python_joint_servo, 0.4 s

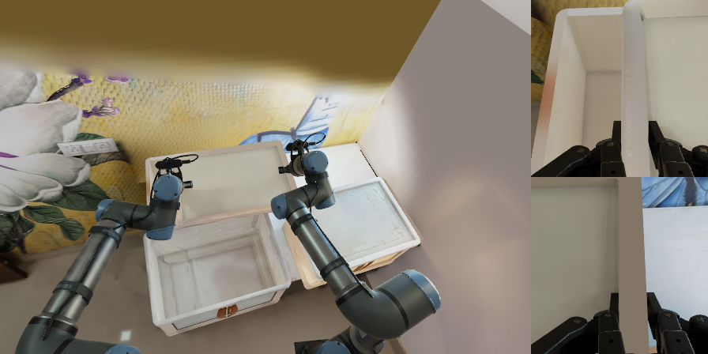R joints -69 -100 -87 -53 83 9, 693 -292 375, 52 6 -85, 16 -99 2, 26. L joints -102 -96 -95 -47 101 -19, 621 170 360, 55 7 -83, 15 -99 2, 25. Camera -12 3 1342, 56 -16 -81, -9 -99 13
right.servo_j([-1.197, -1.740, -1.518, -0.921, 1.444, 0.162])
right.gripper.move(0.026)
left.servo_j([-1.774, -1.673, -1.655, -0.820, 1.756, -0.327])
left.gripper.move(0.025)

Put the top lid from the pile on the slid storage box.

right.servo_j([-1.064, -1.867, -1.421, -0.906, 1.372, 0.282])
right.gripper.move(0.000)
left.servo_j([-1.578, -1.675, -1.715, -0.728, 1.642, -0.156])
left.gripper.move(0.000)
